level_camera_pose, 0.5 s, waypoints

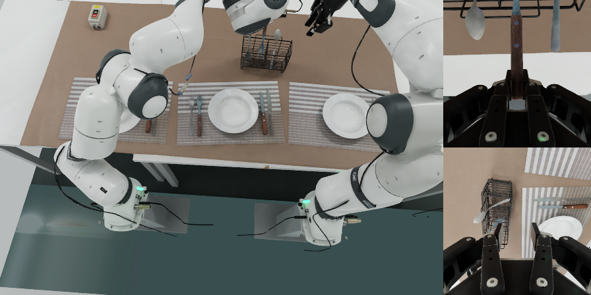R 313 730 720, -30 95 -1, 1 0 -100, 42. L 181 787 841, 10 77 63, -99 1 15, 15. Camera 1022, 0 94 35, 100 -1 0
R578683430470595499501500400042 L545697460510577563401501515015

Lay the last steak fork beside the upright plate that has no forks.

L543675459511573568401504512000
